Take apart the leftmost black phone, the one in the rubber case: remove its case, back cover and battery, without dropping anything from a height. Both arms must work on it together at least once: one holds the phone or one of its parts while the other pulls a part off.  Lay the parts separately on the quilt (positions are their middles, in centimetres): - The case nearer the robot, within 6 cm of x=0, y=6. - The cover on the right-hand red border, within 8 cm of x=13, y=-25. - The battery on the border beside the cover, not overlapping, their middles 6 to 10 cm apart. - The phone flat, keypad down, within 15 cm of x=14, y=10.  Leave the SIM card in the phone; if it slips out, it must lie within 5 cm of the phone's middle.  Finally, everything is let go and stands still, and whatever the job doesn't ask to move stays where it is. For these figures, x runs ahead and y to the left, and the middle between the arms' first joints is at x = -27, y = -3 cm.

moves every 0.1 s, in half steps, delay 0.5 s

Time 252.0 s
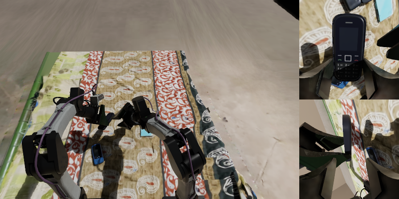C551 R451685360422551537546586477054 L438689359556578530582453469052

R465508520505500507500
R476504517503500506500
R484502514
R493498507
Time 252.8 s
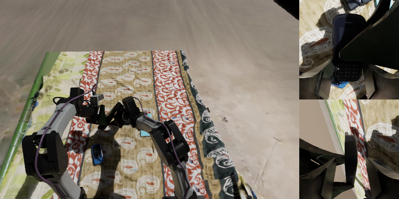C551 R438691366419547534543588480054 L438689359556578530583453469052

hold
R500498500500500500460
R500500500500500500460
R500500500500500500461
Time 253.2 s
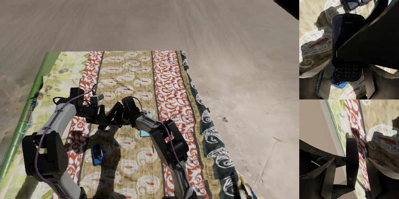C551 R438691366419547535542588480054 L438689359556578530583453469052

R500498500500500500484
R500498500500500500486
R500498500500500500486
R500498500502500500486
hold
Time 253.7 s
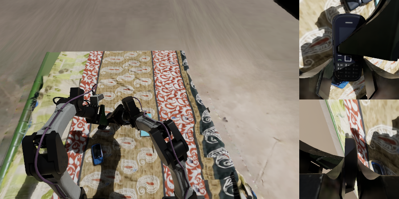C551 R438691366419547535542588480015 L438689359555578530583453469052

L502500498500500500523
L500500500500500500523
L500500500500500500521
hold
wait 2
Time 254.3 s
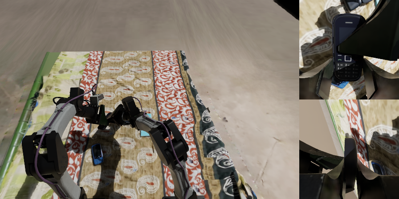C551 R438692366419547535542588480015 L438689359555578530583453469052

hold
L494482499498502496500
L488464499499504494500
L449440502508500515500
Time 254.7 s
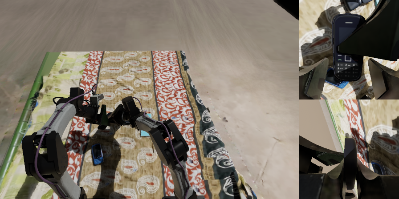C551 R438691366419547535542588480015 L438689360556578530583453469073

L409428501516492536500
R502486498513494493490 L386454497520486555500
R506472497526490487490 L374472493525484565500
R505472495554476472490 L378486492525486563500
R503470494575464461490 L380502492519486557500
R500462496596450451490 L387510499517488546500
R502454500609442444490 L395508504515490540500
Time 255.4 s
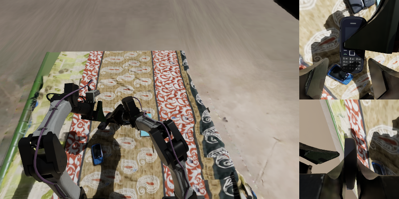C551 R438691366419547535542588481015 L429682362548580536587462469073

R506452503616438439490 L417512506513496526500
R510458503618436435490 L436516511508500515500
R512464503619434433490 L452512510507502511500
R513466506617434431490 L465510508505502509500
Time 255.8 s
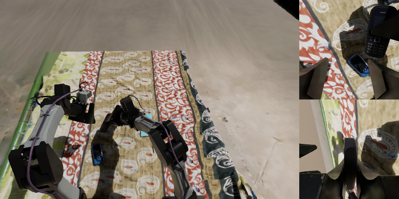C551 R437694364420550535556582511015 L415682359526586544595485473073

R520476504613432429490 L473508507503500508500
R522482503611430429490 L475506505501496510500
R517478508615428431490 L479506506501496510500
R512476514617428433490 L479506506501496508500
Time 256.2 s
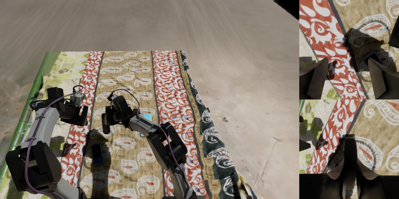C551 R435693362423552536560543567015 L406684359519587546596493474073

R515516512609428430490 L479506506501496508500
R512548514601428429490 L479506506501496508500
R510552515594432435490 L479506506501496508500
R506552517590434438490 L479506506501496508500
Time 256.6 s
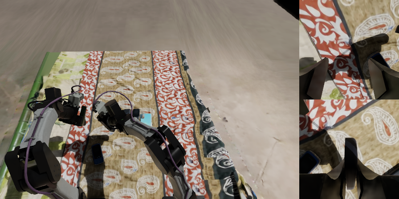C551 R435696360426557536534485593015 L405684359518586547596494474073

R504558517579442445490 L479506506501496508500
R504560515573446448490 L481506504501496508500
R502556514557458460490 L486506502499498506500
R502554514544470471490 L492506501
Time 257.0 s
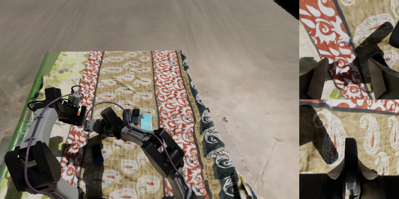C551 R436702359431562538489440579015 L405684359518586547596494474073

R503548512528482481490 L496506500
R503544510520490488490 L498504500
R503534508513496493490 L498502500
R505526507509498495490
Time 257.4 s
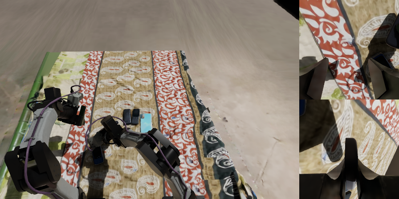C551 R437712359435565539454426548015 L403684360515586548597497475073

R499510508506500499490
R495500509502502500490
R497502508
R497504508
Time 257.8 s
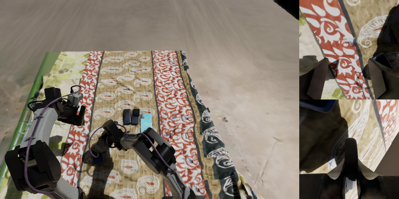C551 R437718360436565540447424537015 L402684360514587548597497476073

R497502508
R497502508
R497502508
R499504508
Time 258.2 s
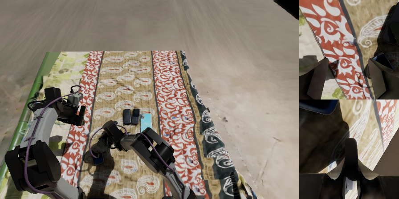C551 R436718361435564541447423536015 L402684360514587548597498476073

R497504508
R499502508
R497500508
R497500508
R497500508
R499500506
R499502506
R499502506
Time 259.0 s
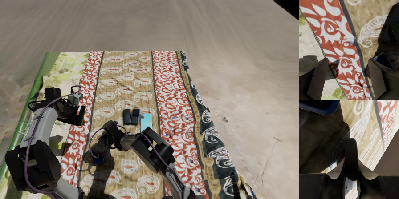C551 R436718361435564541447423536015 L402684360514587547597498475073

R499502506
R499502506
R501502508502502498515 L500502500
R503500510502504498515
R509486505504504500514
R516472498506504503500
R529474495506504503500
R543476495504506500500
R542472487504500502500
R537470480504494502500
R535470476504494502500
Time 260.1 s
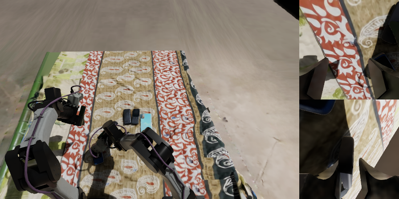C551 R436718361435563542448423536029 L402684360514587548597498475073

R537468480504496502500
R550464472500496502500
R565460465498498502500
R575432463473508525500
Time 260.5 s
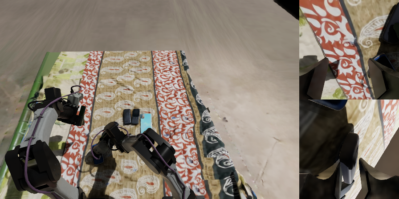C551 R440719358436564542447423536029 L402684360514587548597498475073

R577412465450520548500
R572398472431528572500
R566402472417530585500
R565422461409526590500
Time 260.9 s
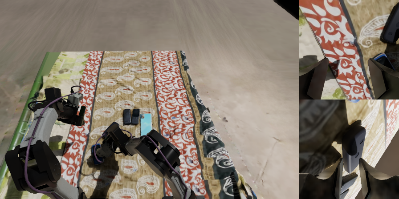C551 R446717354436565542446424536029 L402685360514587547597498475073

R563430457405524591500
R569428458407522592500
R571418462409520592500
R581414465415518589500 L524492501504500500500
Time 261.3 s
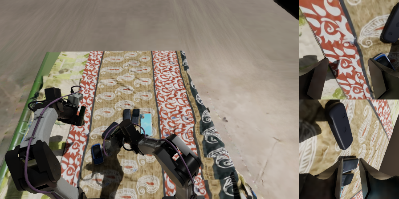C551 R457700354425552540476422557029 L402685360514587547597498475073

R587414466419516587500 L546484503506500501500
R593420467429512576500 L590496507506508501500
R595426467437508569500 L627498513510514499500
R592434469451504555500 L647518515509528495500
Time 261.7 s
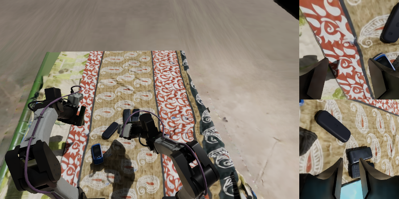C551 R470690353414533538520452585029 L402685360514587547597498475073

R591444466458500545500 L647532519507536491500
R584456474468494534500 L620536524507536491500
R579466479473492525500 L604544524507534491500
R567476478480490518500 L582554520503528490500
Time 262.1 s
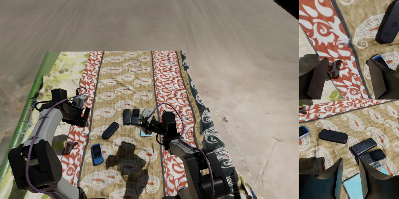C551 R486679355412512545545496589029 L413689360517588544595497469073

R559480481484490512500 L570554518505524493500
R546486483489490509500 L546546522506512497500
R538492484489490505500 L528540521506502503500
R526502485487490505500 L518526518506500503500
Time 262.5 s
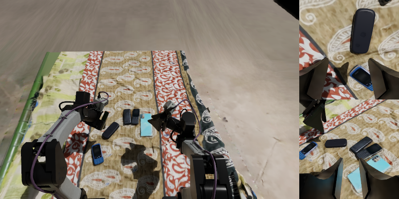C551 R502671356413502550549518585029 L433697362526588541588496452073

R518508484483492506500 L512516516506498501500
R508512487485494504500 L507504513506498501500
R501512492490496503500 L501498510
R499510494492498503500 L501496508
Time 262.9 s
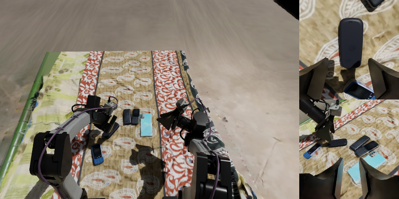C551 R511667356413499549548523585029 L439707363530588538584495445073

R499510494492498503500 L502496504
R501508494492498503500 L505498505
R503506492492498503500 L506498503
R503506492492498503500 L506498503
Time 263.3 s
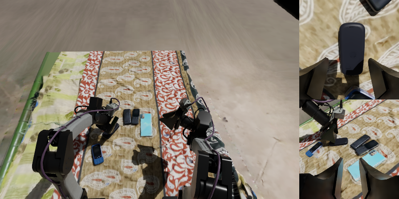C551 R513667355412499548546524586029 L440709365529587540584497445073

R503506492492498501500 L506498503
R501506492492498501500 L506498503
R501506492492498501500 L506498503
R501508492492498503500 L504498502
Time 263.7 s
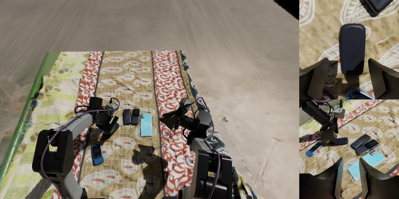C551 R513667355412499548546525585029 L440709365529587540584498445073

R501508492492498503500 L502498502
R501508492492498501500 L502498502
R501508492492498501500 L504498502
R503508492492498501500 L504498502
R503508492492498501500 L504498502
R503508492492498501500 L504496502
R500504496496500502500 L514510500500496498500
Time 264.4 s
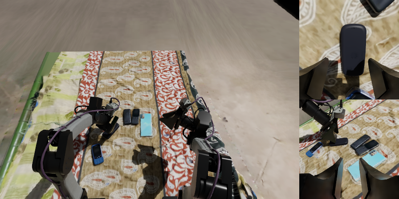C551 R513667356412499548546525585029 L439708365528587540584498445073

R500500500500500500500 L525526495500494498500
L527538495500494498500
L523546495
R502502498 L512534503
R502504498 L507522507
R502504498 L501508508
R502504498 L497502506
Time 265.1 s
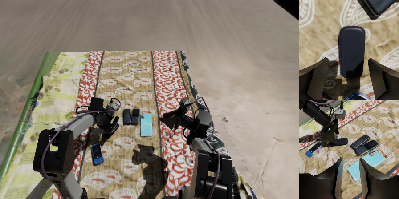C551 R513667356412499548546523586029 L442711365528587540584498446073

R500504498
R502504498
R502504496
R500504496
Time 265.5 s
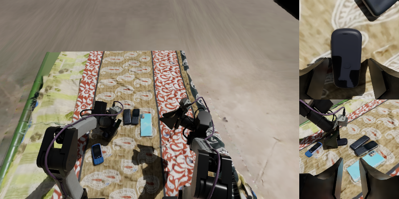C551 R513667356412499548546523586029 L443716365528587541585498448073

R502504496
R502504498
R502504496
R502504498
R502504498
R502502498
R502502496
R502502496
R502504496
R500502498 L500500500500502500460
R500500500500500500500 L500500500500502500460
L500500500500502500460
L502500500500502500460
L502500500500502500460
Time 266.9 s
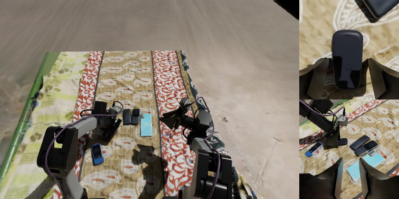C551 R513667356412499547546523586029 L443716365528587541585498448073

L502498500500502500460
hold
hold
R500500500 L500474502502500500490
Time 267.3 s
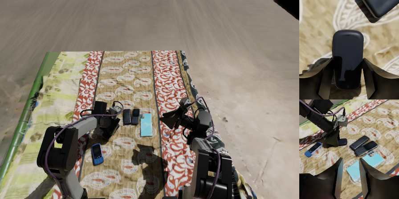C551 R513667356412498547546522586029 L443716365528587541585498448052

R500500500500500500500 L502450504504500500490
L502432502
L500412500
L514408469504500500490
L527412439502500500490
L547426411504500498490
L557450392504498498490
L554478386
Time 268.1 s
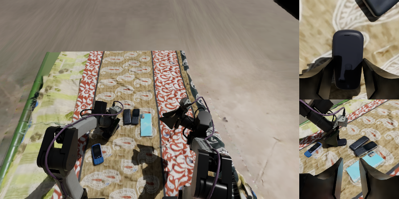C551 R513666356412498547546522586029 L443715365527588540585497448052

L549494395504492500490
L541510422506490499490
L536518448510488499490
L525528479510488499490
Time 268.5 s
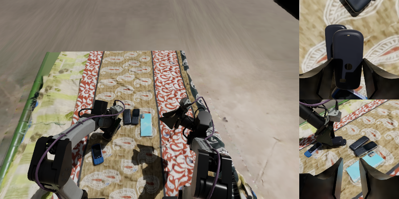C551 R513666356412498547546522586029 L450705354531586541583497445052

L518534498510488499490
L512520518512490499490
L510514521510492499490
L504504521510494499490
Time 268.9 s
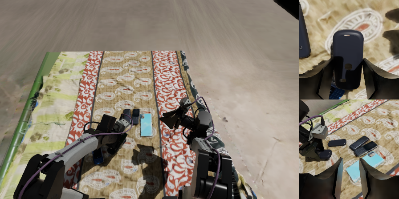C551 R513666356412498547546522586029 L458710335530588537582495444052

L498498520508496501490
L496496514506496501490
L495496511506496503490
L497496512506496503490
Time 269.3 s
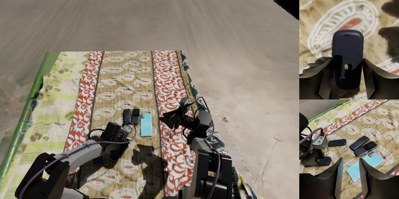C551 R513666356412498547546522586029 L460716333529588538584496446052

L497496512506496503490
L495496511506496503490
L495496509506496503490
L495496509
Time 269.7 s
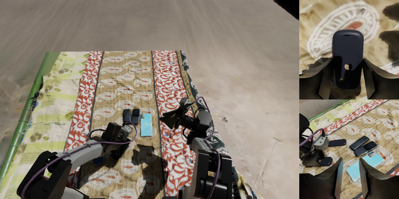C551 R513666356412498547546522586029 L460716334529587539584496446052

L495496507
L495496507
L495496507
L495496507
L495496507
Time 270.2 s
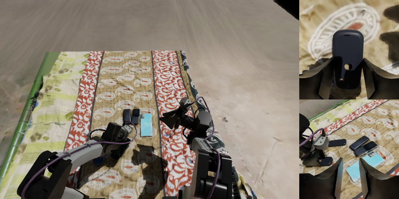C551 R513666356412498547546522586029 L460716334529587540584496446052

L495496505
L498496504
L500496504
L500496502
L500496502
L500496502
